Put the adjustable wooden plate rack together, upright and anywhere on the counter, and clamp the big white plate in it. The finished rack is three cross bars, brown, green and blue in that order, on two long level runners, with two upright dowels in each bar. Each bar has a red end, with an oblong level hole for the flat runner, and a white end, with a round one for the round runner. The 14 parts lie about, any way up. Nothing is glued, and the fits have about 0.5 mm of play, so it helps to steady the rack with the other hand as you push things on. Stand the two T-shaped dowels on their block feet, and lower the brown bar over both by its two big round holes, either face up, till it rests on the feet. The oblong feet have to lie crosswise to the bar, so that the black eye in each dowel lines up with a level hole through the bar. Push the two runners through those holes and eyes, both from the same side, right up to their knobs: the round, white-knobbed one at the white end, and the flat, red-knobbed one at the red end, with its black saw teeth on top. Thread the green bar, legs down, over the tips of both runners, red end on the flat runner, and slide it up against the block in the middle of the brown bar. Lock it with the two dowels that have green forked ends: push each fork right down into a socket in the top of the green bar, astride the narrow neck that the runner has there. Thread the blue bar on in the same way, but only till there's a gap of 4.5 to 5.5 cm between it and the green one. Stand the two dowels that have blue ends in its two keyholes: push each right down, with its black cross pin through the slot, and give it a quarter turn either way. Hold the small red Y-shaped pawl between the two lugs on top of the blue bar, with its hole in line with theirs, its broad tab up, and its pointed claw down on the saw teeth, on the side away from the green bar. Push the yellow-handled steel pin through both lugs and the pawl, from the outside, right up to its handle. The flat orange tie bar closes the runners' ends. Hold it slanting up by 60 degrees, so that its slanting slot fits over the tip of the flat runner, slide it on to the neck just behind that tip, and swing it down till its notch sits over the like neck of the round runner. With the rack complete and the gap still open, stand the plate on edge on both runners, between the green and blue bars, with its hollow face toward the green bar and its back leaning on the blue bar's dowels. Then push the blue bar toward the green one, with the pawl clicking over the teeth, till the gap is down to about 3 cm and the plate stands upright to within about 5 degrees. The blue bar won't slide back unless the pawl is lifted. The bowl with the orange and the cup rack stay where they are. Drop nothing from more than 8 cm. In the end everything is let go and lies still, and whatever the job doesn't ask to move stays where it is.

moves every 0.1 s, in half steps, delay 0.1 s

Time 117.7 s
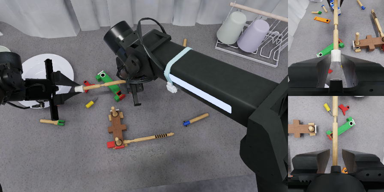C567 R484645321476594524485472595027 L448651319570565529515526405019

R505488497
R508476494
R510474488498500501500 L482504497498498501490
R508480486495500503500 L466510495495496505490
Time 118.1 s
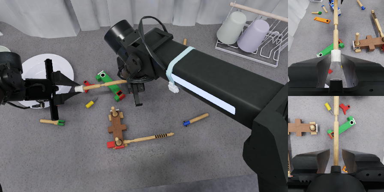C567 R485642320476594524485472595027 L448651319570565529516526405019

R503510480490500508491 L444522486490496508490
R499538475485498508491 L431538479487496509490
R494534484487498509494 L450532480488498507490
R489544487489498509500 L454534477490500508490
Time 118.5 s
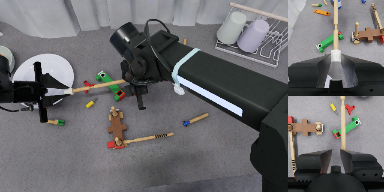C567 R486646316473595517485478597018 L437655316567569528518521404019

R488562484487498511500 L453536476490500508490
R487576480484498512500 L443544472488498507490
R486574482484500512500 L441548467486498506490
R484572483484500514500 L445550466486500505490
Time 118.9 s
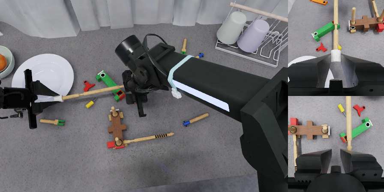C567 R485658313468594509486486598018 L428660312565572525519516403019

R484572481484498514500 L451552466486502505490
R484570481484498512500 L452556462486502505490
R484568483487498511500 L455558461487502503490
R484558483489500511500 L460554464487502503490
